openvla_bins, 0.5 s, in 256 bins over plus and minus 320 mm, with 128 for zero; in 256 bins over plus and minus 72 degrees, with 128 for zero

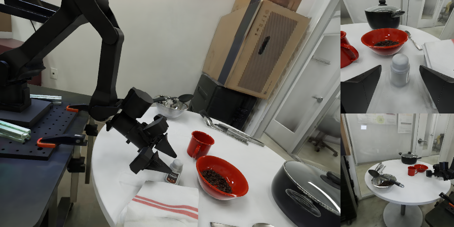R 1 139 475, 76 65 5, -22 32 -92, 68. Camera 359, 29 -88 -37

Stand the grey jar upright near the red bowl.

124 119 126 128 128 128 201
